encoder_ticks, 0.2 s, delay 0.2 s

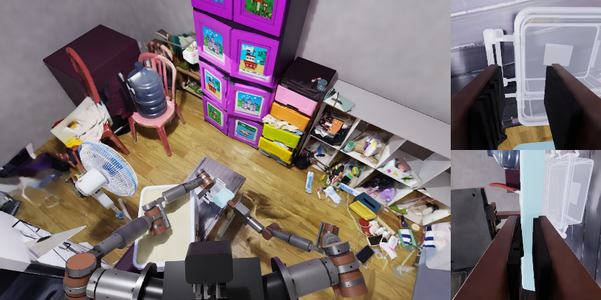R joints -78 71 34 -67 54 -25 66, 454 -83 118, 73 67 -16, -12 -10 -99, 6. L joints -136 -106 147 -32 -32 69 -100, 535 56 102, 5 -5 -100, 69 -72 7, 24. Camera -94 -34 1548, 54 -2 -84, -5 -100 0
1161,2850,2440,1287,2657,1764,2804,6,495,839,3721,1681,1688,2836,909,24

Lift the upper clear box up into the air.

1161,2850,2440,1288,2657,1764,2804,0,496,818,3720,1744,1691,2795,926,24
